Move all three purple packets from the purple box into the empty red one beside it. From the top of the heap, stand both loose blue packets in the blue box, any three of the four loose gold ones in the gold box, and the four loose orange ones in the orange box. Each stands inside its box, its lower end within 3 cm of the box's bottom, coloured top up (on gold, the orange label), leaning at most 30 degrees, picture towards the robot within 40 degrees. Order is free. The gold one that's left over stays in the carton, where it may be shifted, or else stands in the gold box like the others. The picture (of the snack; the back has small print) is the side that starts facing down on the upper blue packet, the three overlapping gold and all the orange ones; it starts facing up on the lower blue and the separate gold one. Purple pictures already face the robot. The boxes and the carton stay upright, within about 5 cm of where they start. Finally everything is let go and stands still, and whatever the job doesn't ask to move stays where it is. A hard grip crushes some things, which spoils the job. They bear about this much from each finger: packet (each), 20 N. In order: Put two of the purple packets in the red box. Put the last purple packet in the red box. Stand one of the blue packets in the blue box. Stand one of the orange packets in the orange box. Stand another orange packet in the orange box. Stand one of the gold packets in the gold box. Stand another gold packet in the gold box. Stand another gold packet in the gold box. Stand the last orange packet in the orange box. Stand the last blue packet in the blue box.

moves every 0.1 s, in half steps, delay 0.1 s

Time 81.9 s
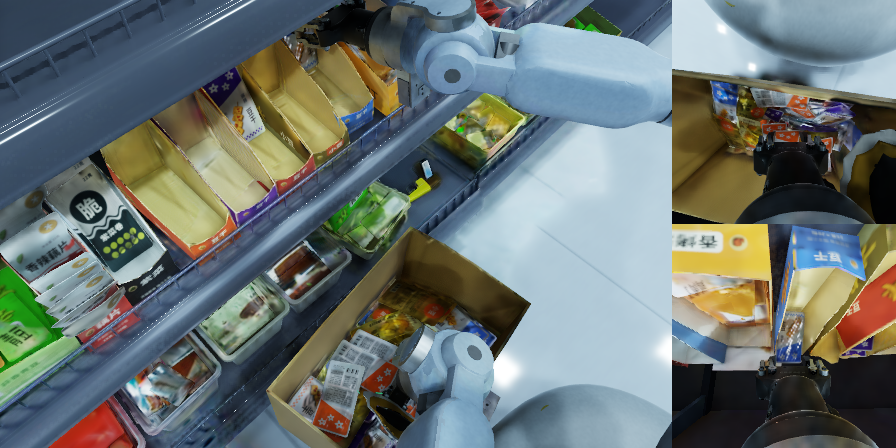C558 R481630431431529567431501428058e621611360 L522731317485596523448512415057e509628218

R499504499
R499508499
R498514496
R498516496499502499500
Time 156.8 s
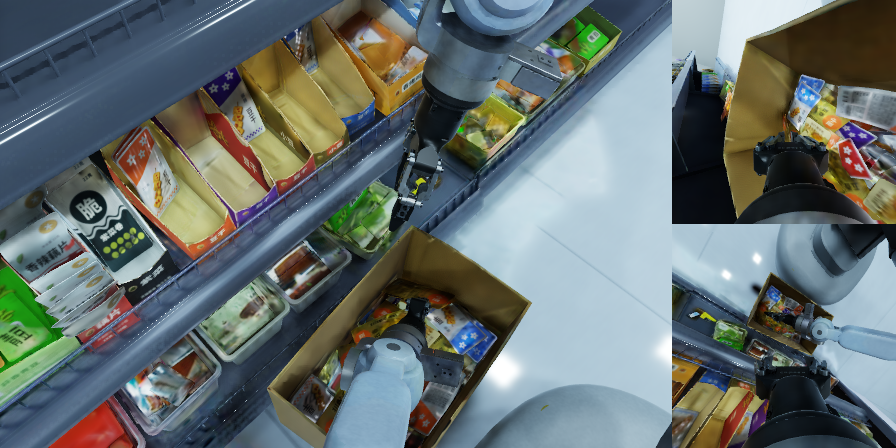C558 R519645348478596481481477405075e614535381 L540728353532567567487573433015e493614241

R583556557490530466500e443428464
R579558564497534473500e469472483
R578564560502538480500
R573568553508536485500
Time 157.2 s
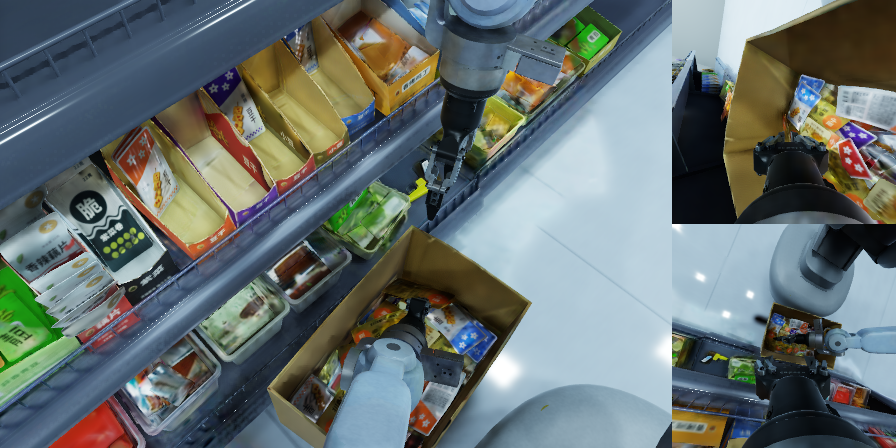C558 R536656358495597477455477414075e607522376 L540728353532567567487573433015e493614241

R576572547512538492500
R579572544517538496500
R551544522510522498500
R518514501503506500500
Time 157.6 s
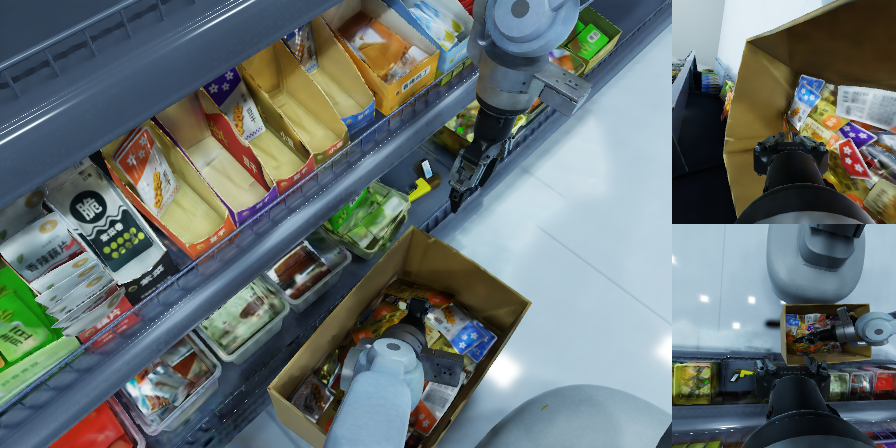C558 R550669367495599487433487427075e611525378 L540728353532567567487573433015e493614241

R496500499
R494498500
R494498503
R494498503
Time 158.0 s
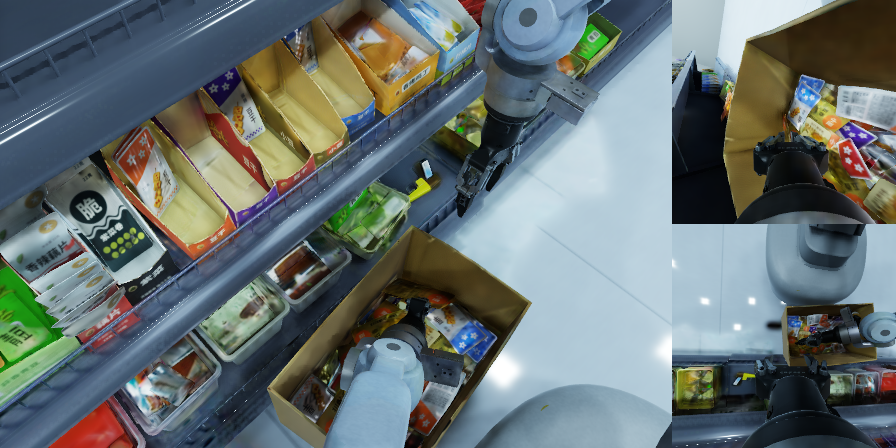C558 R551670367495599487432487428075e612525378 L540728353532567567487573433015e493614241

R496498502
hold
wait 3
L497486497
L495474493
